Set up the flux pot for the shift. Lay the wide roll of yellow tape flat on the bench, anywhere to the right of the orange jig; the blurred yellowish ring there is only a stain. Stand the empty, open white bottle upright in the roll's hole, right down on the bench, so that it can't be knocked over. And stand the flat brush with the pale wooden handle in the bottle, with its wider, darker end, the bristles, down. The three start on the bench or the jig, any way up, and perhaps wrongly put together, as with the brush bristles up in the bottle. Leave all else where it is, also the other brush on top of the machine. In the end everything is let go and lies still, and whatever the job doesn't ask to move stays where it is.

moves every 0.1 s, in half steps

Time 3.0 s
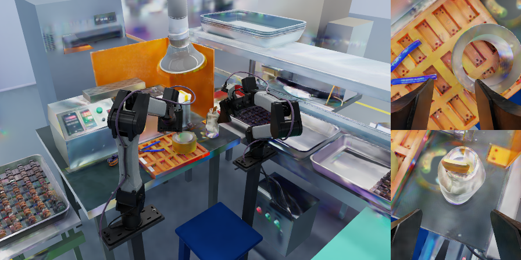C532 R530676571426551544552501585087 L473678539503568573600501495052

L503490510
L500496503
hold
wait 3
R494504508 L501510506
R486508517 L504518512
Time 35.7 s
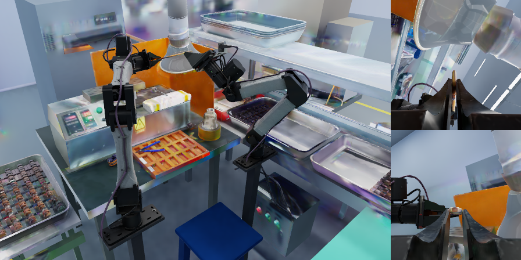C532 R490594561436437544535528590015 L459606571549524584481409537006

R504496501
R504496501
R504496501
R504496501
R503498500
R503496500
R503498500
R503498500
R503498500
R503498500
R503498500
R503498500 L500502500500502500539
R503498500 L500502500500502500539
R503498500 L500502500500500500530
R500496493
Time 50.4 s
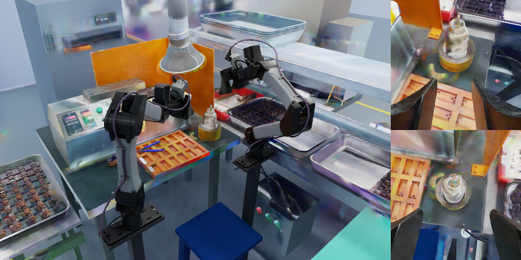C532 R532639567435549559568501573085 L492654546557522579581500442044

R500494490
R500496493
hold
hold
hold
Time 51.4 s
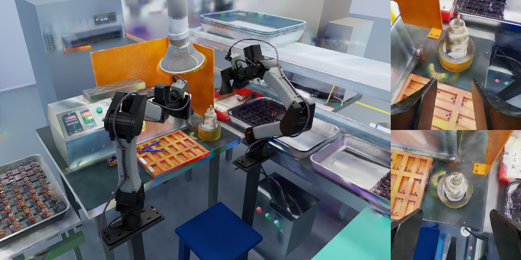C532 R532638566435549558567501575085 L492654546557522579581500442044

hold
hold
hold
hold
hold
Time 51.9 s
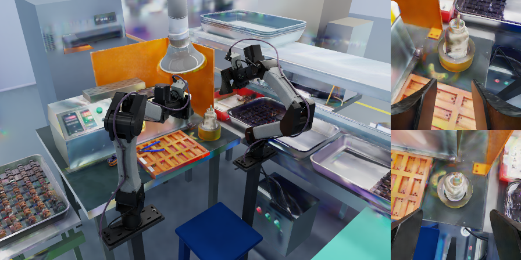C532 R532638566435549558567501575085 L492654546557522579581500442044

done
